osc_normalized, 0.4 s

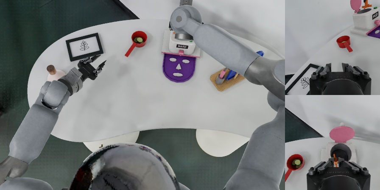R 716 -146 164, 53 -6 -85, -10 -99 1, 13. L 612 176 71, 78 -44 -45, -59 -74 -31, 31. Camera 2 -20 1143, 39 2 -92, 4 -100 0

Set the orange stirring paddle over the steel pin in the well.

[0.178, -0.139, -0.089, -0.004, 0.009, -0.057, 1.00, 0.105, -0.148, -0.007, -0.078, 0.140, 0.083, 0.36]
